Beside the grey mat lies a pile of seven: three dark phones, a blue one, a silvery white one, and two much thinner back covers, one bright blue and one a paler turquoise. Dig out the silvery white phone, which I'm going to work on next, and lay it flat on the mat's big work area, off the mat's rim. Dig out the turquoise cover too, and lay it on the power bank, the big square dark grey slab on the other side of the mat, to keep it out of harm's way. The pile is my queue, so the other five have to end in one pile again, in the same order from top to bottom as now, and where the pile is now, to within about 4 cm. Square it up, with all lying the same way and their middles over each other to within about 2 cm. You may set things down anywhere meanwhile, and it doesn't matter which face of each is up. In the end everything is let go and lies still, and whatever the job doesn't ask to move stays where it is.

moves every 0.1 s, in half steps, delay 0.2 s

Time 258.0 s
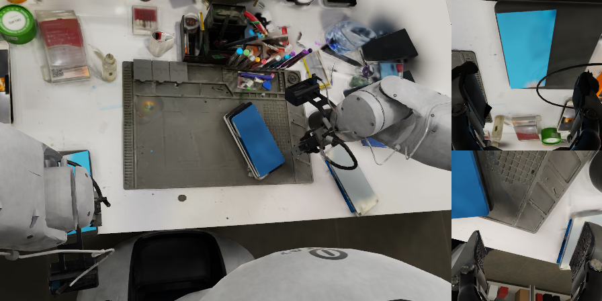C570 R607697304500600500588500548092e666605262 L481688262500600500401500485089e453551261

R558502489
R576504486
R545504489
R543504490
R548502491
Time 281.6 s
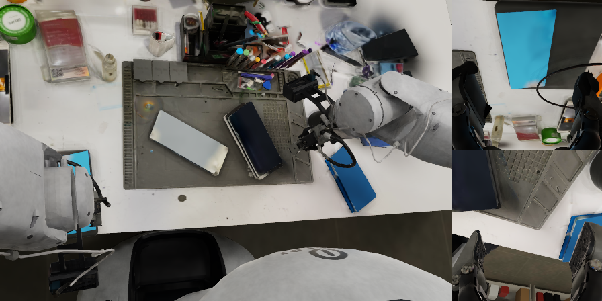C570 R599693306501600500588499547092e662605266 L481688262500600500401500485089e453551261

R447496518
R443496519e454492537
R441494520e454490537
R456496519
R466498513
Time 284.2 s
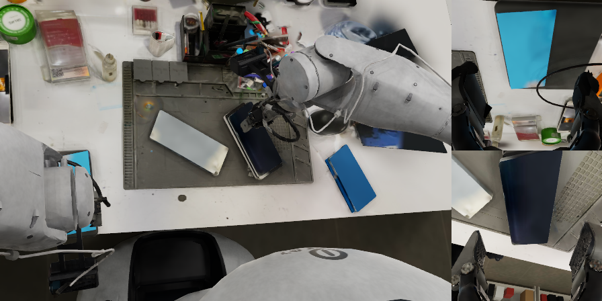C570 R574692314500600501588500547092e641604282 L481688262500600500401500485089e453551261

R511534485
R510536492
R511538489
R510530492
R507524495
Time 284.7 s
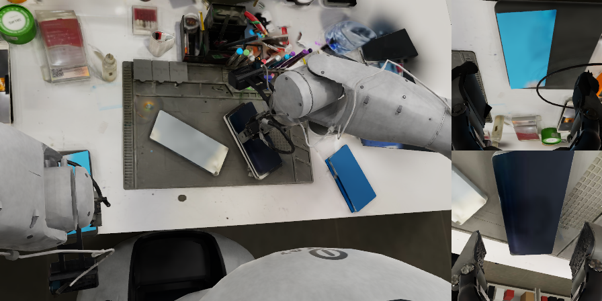C570 R576702310500600499588500547092e642608280 L481688262500600500401500485089e453551261

R506522498
R504518499
R502514499
R502514499
R502514499
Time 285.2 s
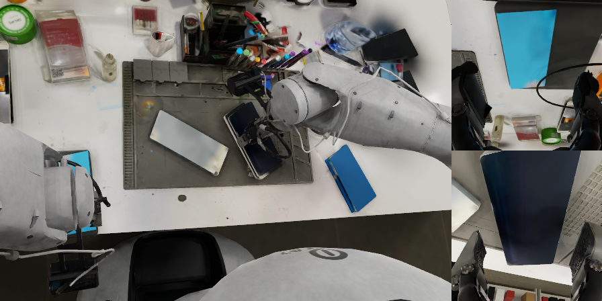C570 R577706309500600499588500547092e642610279 L481688262500600500401500485089e453551261

R501514497
R502512499
R502508499502498499460
R502504499502498499460
R502502499500498500473
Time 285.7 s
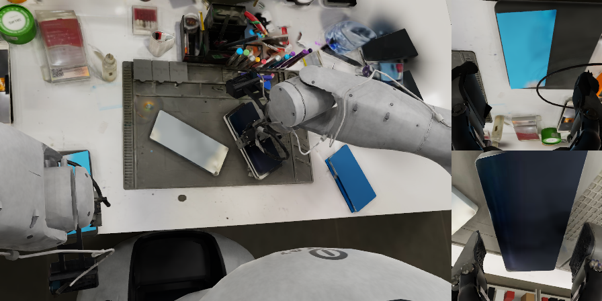C570 R577708309500600500588500547086e641611279 L481688262500600500401500485089e453551261

R502502499500500500485
R502502499500500500485
R502502499500500500485
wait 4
R506476498
R509450496
R531450497
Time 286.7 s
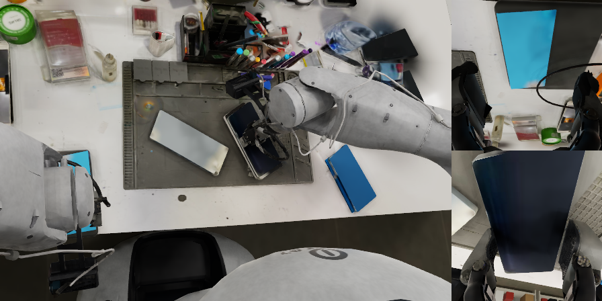C570 R577708309500600500588500548068e642611279 L481688262500600500401500485089e453551261

R554464490
R563476485
R563484485
R566492483
R570496482e559498452
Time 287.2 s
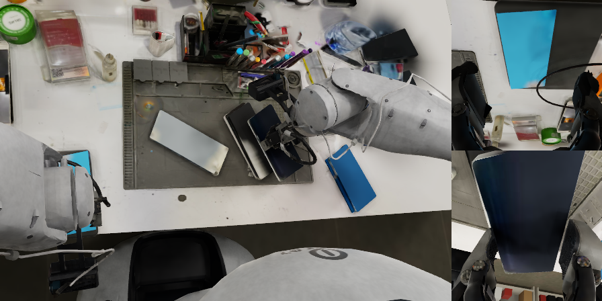C570 R590699305500600499588500548068e654606273 L481688262500600500401500485089e453551261

R570496482e556500449
R569498478
R569498480
R569498480
R570498482
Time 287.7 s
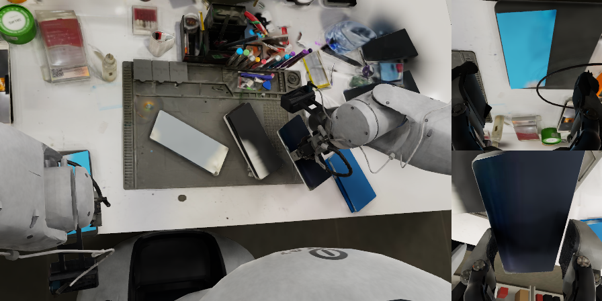C570 R606699300500600499588500548068e666604263 L481688262500600500401500485089e453551261

R570498482
R571496484
R571496484
R571496484
R568502483
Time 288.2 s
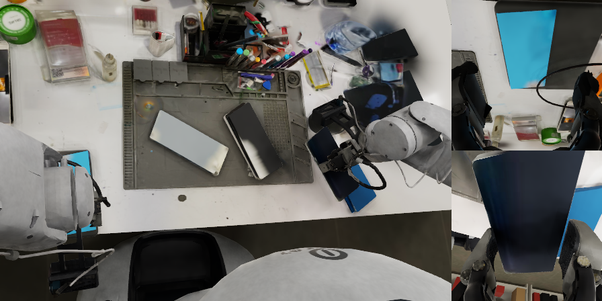C570 R624700295500600499588501548068e676600250 L481688262500600500401500485089e453551261

R568508483
R563510485e516498451
R547524489
R529532491
R519530493
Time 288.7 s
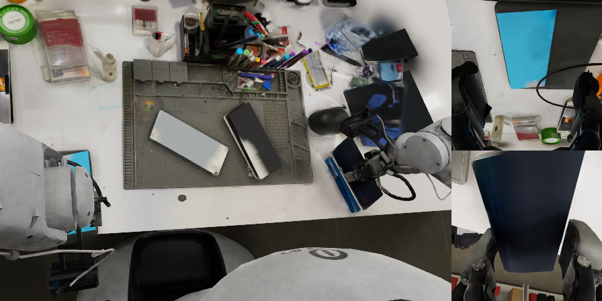C570 R641702291500600500588500548068e681598238 L481688262500600500401500485089e453551261

R514522497
R506520500
R503518501
R500516500
R499512503
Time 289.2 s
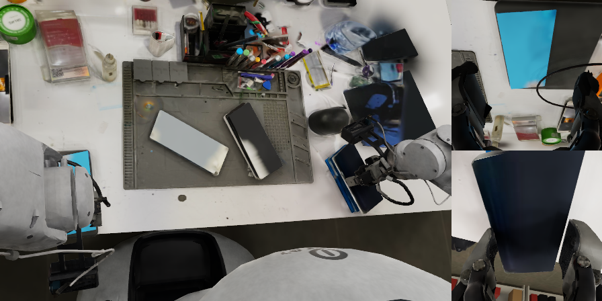C570 R644708289500600500588500547068e681599238 L481688262500600500401500485089e453551261

R499510503
R499510503
R501512502
R499510503
R499506503502500499525
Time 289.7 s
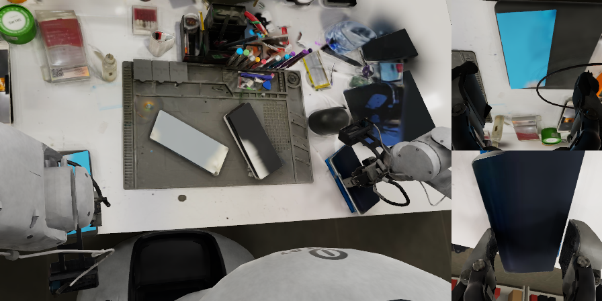C570 R644711289500600500588500547068e680600239 L481688262500600500401500485089e453551261

R499502503502500499525
R498500501500498500519
hold
hold
hold
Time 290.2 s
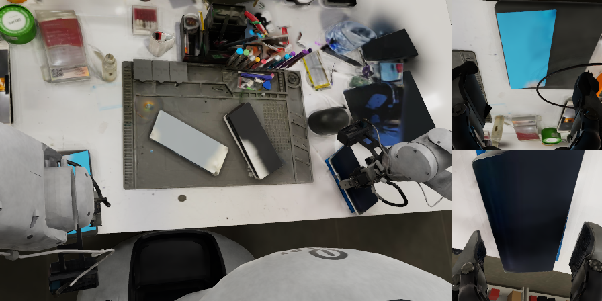C570 R644712289500600500588500548091e680600239 L481688262500600500401500485089e453551261

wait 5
R496470501
R494442502
R468424518
R442420526
R421448530
R421478530
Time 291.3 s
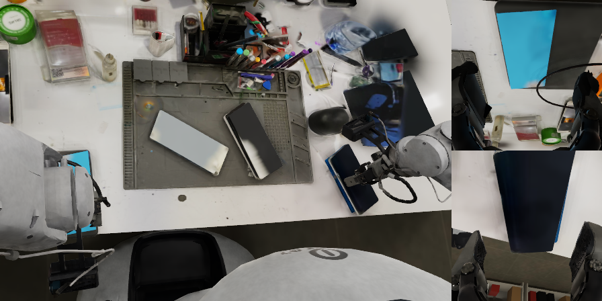C570 R641701290502600499588499548091e681598238 L481688262500600500401500485089e453551261

R426492524
R451494517
R451496517e483520528
R441498518e474526538
R427500523
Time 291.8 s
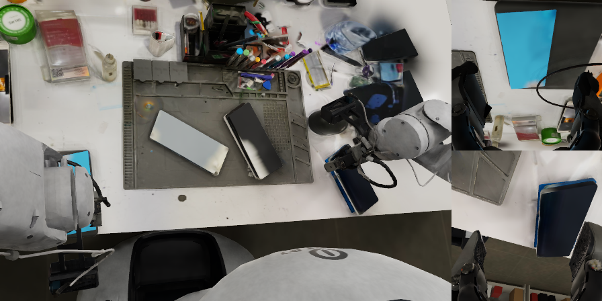C570 R624696297501600500588499548091e676601248 L481688262500600500401500485089e453551261

R453500516
R453498516
R441498520
R426496524
R450498515
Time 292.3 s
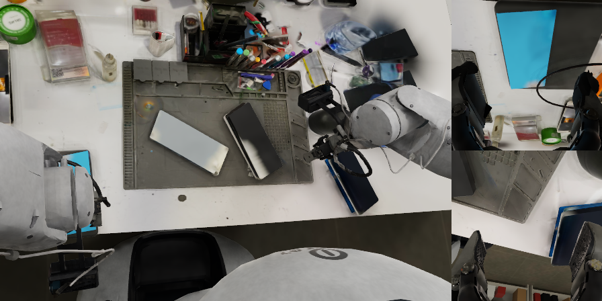C570 R611696302501600500588499548091e669606258 L481688262500600500401500485089e453551261

R452498514
R441496520
R426494524
R451496517
R454498513e465492531
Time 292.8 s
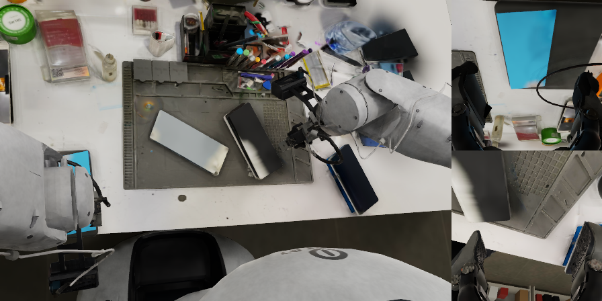C570 R596695307501600501588499548091e659609268 L481688262500600500401500485089e453551261

R451498517e460490535
R448496520
R459498516
R469498508
R474498505
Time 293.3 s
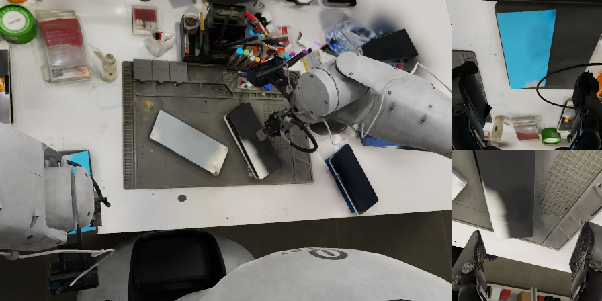C570 R584694312501600501587499548091e649608276 L481688262500600500401500485089e453551261

R476498505
R480498503e483486513
R484498504e485482512
R489498506
R489500504
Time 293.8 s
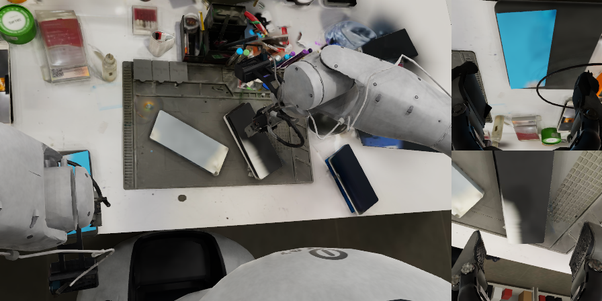C570 R578694313500600500588500548091e644608279 L481688262500600500401500485089e453551261

R488500502
R487500501
R489500500
R495500498e496488506
Re500488504
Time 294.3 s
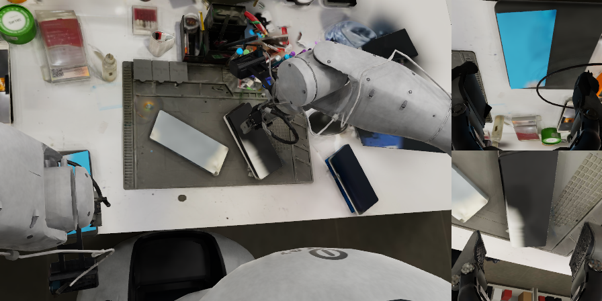C570 R575694315501600501587499548091e641607281 L481688262500600500401500485089e453551261

hold
hold
hold
hold
hold
hold
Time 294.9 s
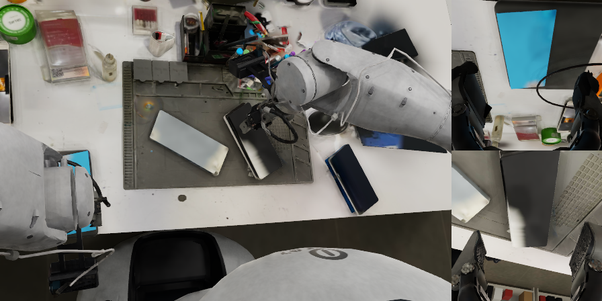C570 R575694314500600500588499548091e641606281 L481688262500600500401500485089e453551261

hold
R504522488
R510544475
R512538476
R511534485
R508534493502502499500
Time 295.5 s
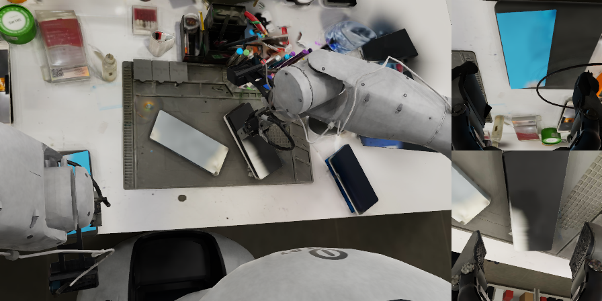C570 R575699311500600500588500548091e641608280 L481688262500600500401500485089e453551261

R511538489
R511530494
R509524496
R506520500
R507518502
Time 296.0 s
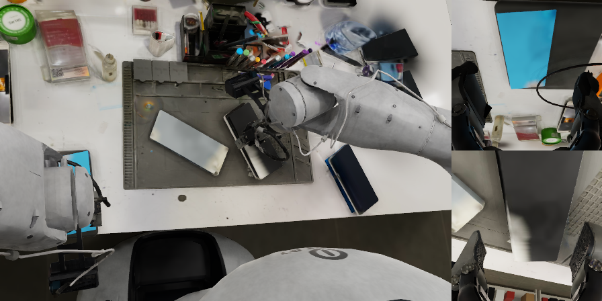C570 R576706308500600500588500547091e642612279 L481688262500600500401500485089e453551261

R503516503
R503514501
R503512501
R504512500
R503512501
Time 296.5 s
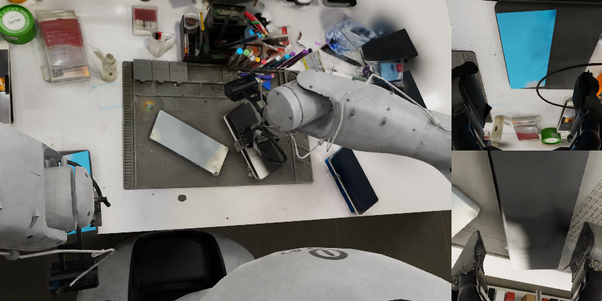C570 R577710308500600500588500547091e641614278 L481688262500600500401500485089e453551261

R503508501500500500460
R503504503500500500460
R503502503502500499471
R503500503502500499485
R503500503502500499485
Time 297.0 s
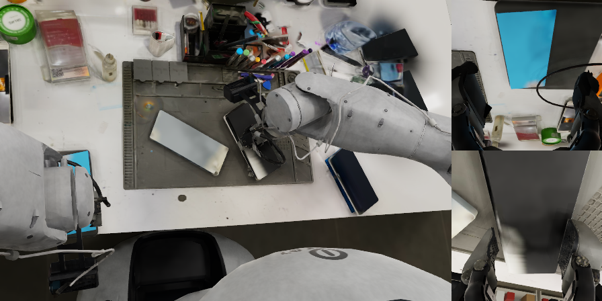C570 R577711308500600500588500547066e641615278 L481688262500600500401500485089e453551261

R503502503500500500485
R503502503
R503500503
hold
hold
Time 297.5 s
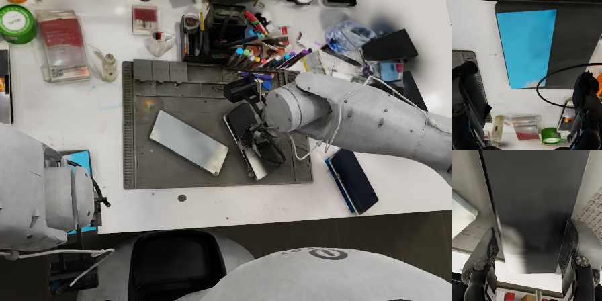C570 R577711308500600500588501547066e642614278 L481688262500600500401500485089e453551261

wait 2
R504472499
R507442497
R528440494
R547454489
R561466481
R536478488
R538490488
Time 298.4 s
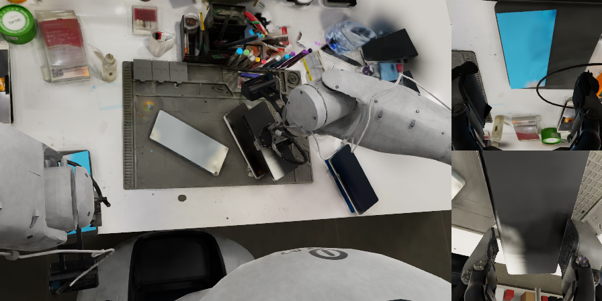C570 R587701305500600500588500547066e651608274 L481688262500600500401500485089e453551261

R553496482
R569498480
R546496487e538500464
R546496485e537500462
R554498478
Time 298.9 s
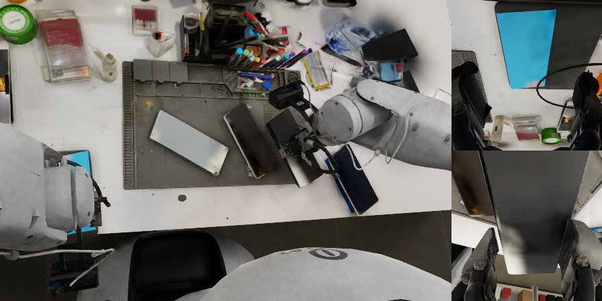C570 R599700302500600500588500547066e661605267 L481688262500600500401500485089e453551261

R568500476
R546498485
R546498485
R554496484
R569498480
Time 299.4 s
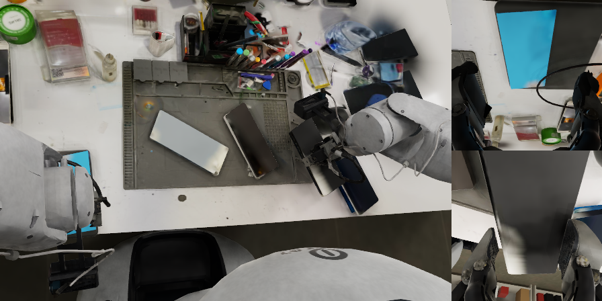C570 R613700298500600500588500547066e671603256 L481688262500600500401500485089e453551261

R544498487
R546498485
R554496484
R569498480
R544496487e518496457
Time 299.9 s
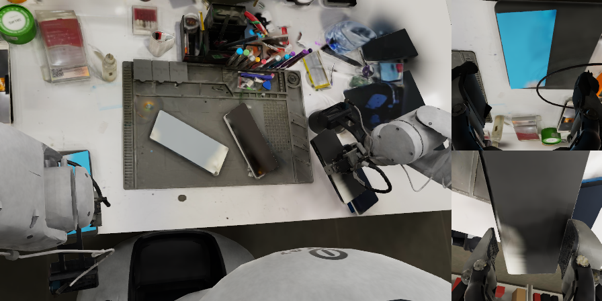C570 R629700293500600499588500547066e678600246 L481688262500600500401500485089e453551261

R536508488
R533518485501498502490
R537520486
R530514489
R515508494
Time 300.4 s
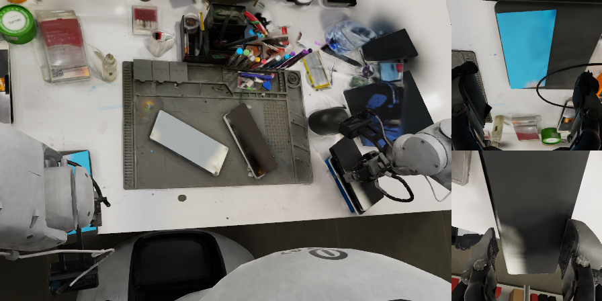C570 R640702290500600500588500548066e681598238 L481688262500600500401500485089e453551261

R506512498
R500516500
R497518499
R496514500
R496512500
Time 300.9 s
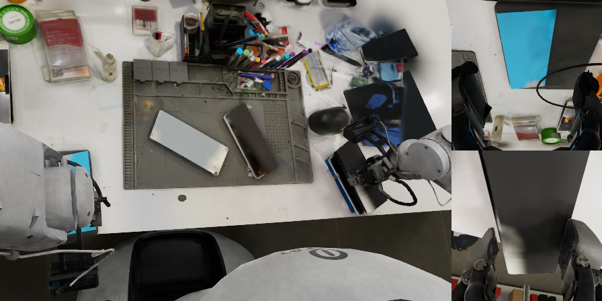C570 R643705289500600500588500547066e681598236 L481688262500600500401500485089e453551261

R496512500
R496512500
R494512500
R494508500
R494502500500498500527
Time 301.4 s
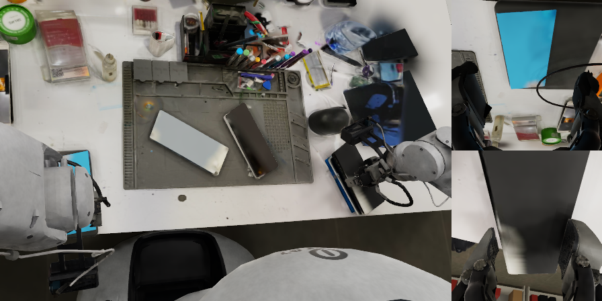C570 R644708289500600500588500547066e681599237 L481688262500600500401500485089e453551261

R494500500500498500527
R493500498501500502521
R493500498
R495500498
R496500500
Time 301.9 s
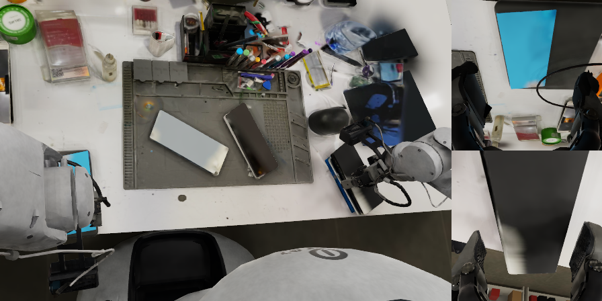C570 R644709289500600501588499547092e681599237 L481688262500600500401500485089e453551261

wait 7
R496474501
R494448502
R472448517
R448464526
R435472527
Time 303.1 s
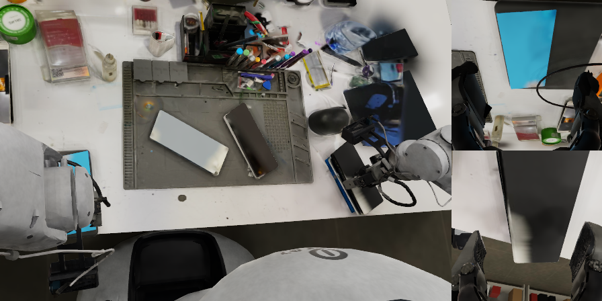C570 R641703289500600500588500547092e681598237 L481688262500600500401500485089e453551261

R436482528
R434492529
R432496530
R458496520
R458496520e479522529
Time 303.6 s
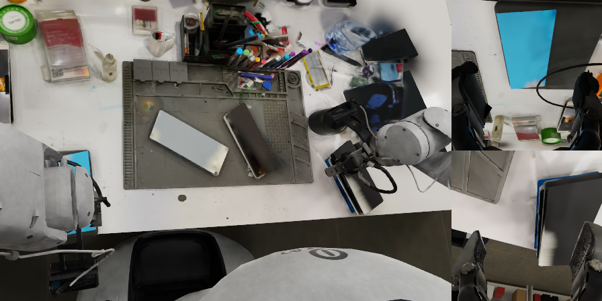C570 R626699295500600500588500547092e677601246 L481688262500600500401500485089e453551261

R447498524e470526539
R431500528
R460500517
R460498517
R447498524
